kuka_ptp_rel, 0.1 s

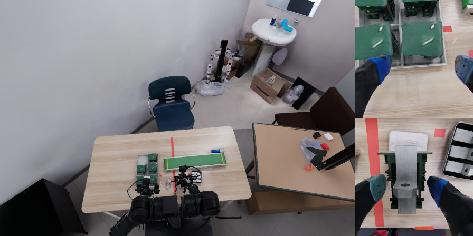R joints 4 14 -40 95 12 -39 -70, 236 -58 77, 31 1 -95, 3 -100 0, 50. L joints 26 -40 24 106 -34 24 15, 224 174 90, 71 -7 -70, -9 -100 0, 76. Camera -148 -29 1396, 57 -1 -82, -7 -100 -3

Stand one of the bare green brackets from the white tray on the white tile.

R: PTP_REL {A1 -0.07, A2 0.96, A3 6.47, A4 -0.12, A5 0.54, A6 6.28, A7 -1.59}
R: GRIP(8.3)
L: GRIP(75.8)
